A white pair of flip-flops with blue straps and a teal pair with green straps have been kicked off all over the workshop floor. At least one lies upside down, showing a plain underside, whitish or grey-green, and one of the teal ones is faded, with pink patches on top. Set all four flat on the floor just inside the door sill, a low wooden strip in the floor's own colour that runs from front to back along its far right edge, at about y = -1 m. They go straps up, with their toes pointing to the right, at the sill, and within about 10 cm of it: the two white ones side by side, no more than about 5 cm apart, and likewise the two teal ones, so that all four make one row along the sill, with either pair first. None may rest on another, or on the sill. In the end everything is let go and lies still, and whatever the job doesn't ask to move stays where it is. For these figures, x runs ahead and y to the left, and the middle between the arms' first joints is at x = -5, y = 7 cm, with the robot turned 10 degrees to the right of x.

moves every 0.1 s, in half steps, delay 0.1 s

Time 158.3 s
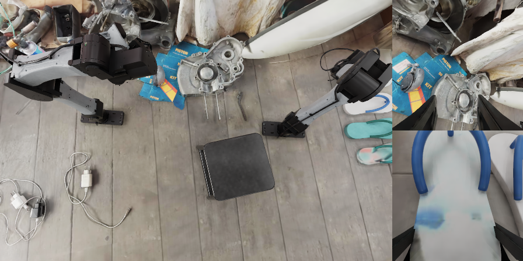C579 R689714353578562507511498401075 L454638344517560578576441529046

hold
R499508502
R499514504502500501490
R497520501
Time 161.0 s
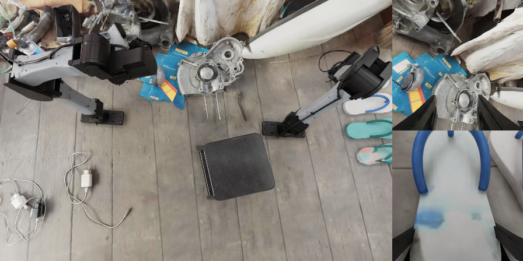C579 R690718354578562507509499400075 L454638344517560578576441529046

R500502500498500499524
R497502501500500500519
R496504505
R496504505
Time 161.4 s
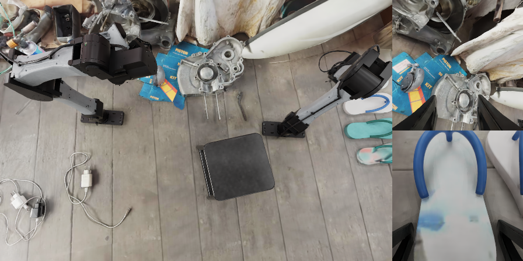C579 R690718353579561505508499400097 L454638344517560578576441529046

R496504505
R488486504
R480466503
R474440501505496498500
R474416501512496492500
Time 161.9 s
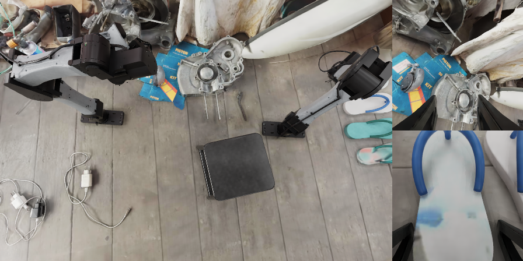C579 R689718352578563504508497400097 L454638344517560578576441529046

R479400499518498486500
R482394495522498483500
R483396489524500481500
R481402482525500479500
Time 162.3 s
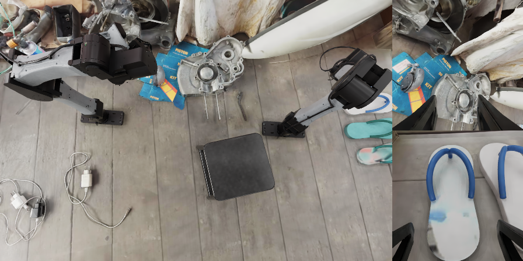C579 R686706351581558509509503400097 L454638344517560578576441529046

R482404480527500480500
R483406478527500478500
R486408480527500478500
R487416478525500479500
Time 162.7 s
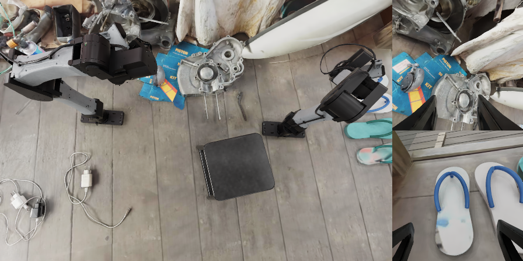C579 R683693348586548515510513401097 L454638344517560578576441529046

R488426481522498481500
R490434481520498482500
R492444482516498485500
R493452485513498488500
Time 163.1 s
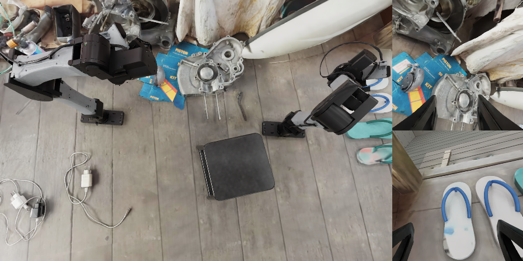C579 R682683346590538519511523403097 L454638344517560578576441529046

R493460489511496489500
R495466492510496491500
R494474493507496494500
R495478496507496494500
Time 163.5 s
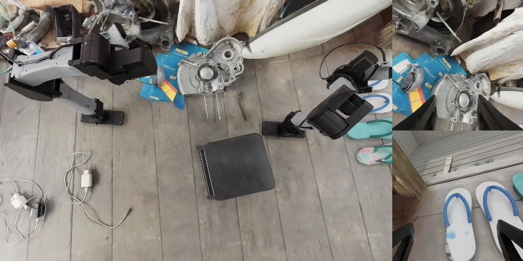C579 R681680344592534520511526404097 L454638344517560578576441529046

R496480499504496495500
R496482499504496495500
R496480499504496495500
R496480499504496495500
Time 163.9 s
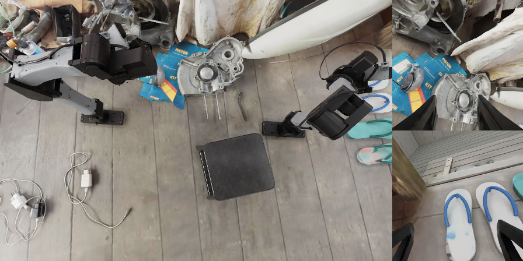C579 R681679344592534520511527404097 L454638344517560578576441529046

R496480499504496495500
R496480499504496495500
R496480499504496495500
R498484499503496497500
R497492501
hold
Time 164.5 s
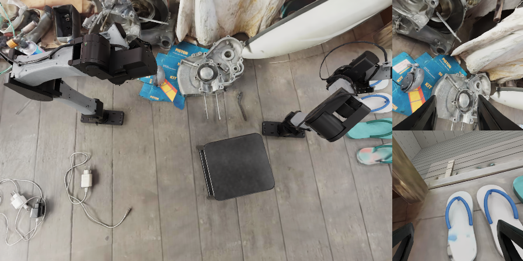C579 R681677344592532521513528405097 L454638344517560578576441529046

hold
hold
hold
hold
hold
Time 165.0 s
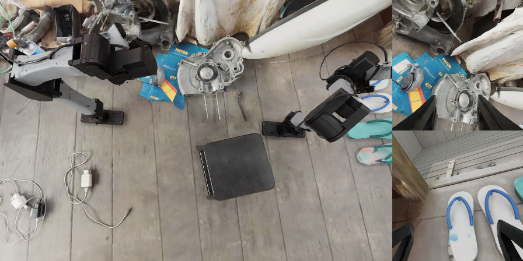C579 R681677344592531522513528405097 L454638344517560578576441529046

hold
hold
hold
hold
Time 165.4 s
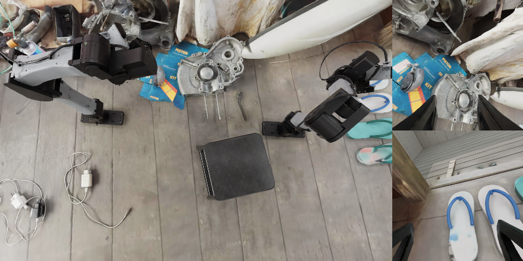C579 R681677344592531523514528405097 L454638344517560578576441529046

hold
hold
hold
hold
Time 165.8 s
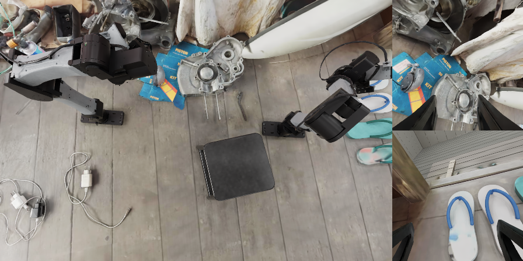C579 R681677344592532523514528405097 L454638344517560578576441529046

done
